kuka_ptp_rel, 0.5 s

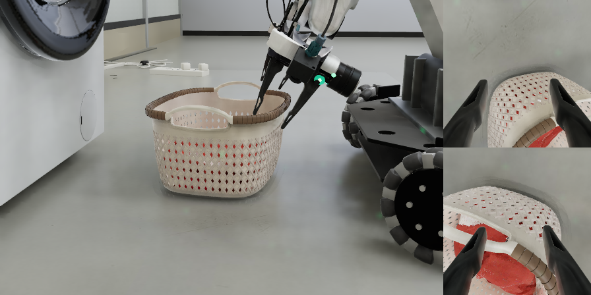R joints -3 -5 -4 23 95 5 1, -39 -210 169, 41 -6 -91, -91 2 -41, 41. L joints -4 5 3 23 -91 -8 6, -27 204 177, 45 -2 -89, 89 -7 45, 41. Camera -8 973 329, 6 -97 -25, -100 -7 0

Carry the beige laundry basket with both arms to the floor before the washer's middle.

R: PTP_REL {A1 0.49, A2 -2.35, A3 4.23, A4 -1.60, A5 -9.99, A6 -1.59, A7 -4.41}
L: PTP_REL {A1 -0.32, A2 1.19, A3 -6.08, A4 -3.93, A5 13.10, A6 3.59, A7 -6.08}
